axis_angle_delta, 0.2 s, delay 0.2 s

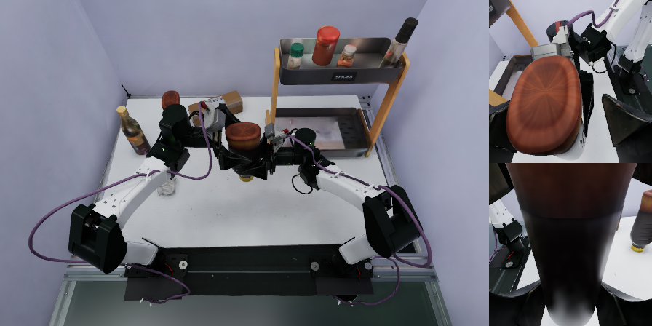R 268 12 222, 1 100 -5, 100 -2 -8, 54. L 265 8 337, 0 -100 4, -100 0 -8, 95. Camera -161 19 949, 51 0 -86, 0 -100 0

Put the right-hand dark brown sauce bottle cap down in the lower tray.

right position: -0.2 0.0 1.4; rotation: 0.66 -0.74 -0.10 3.0; gripper: 1.4
left position: 0.2 3.6 -3.0; rotation: 0.43 0.90 -0.09 6.4; gripper: 9.5
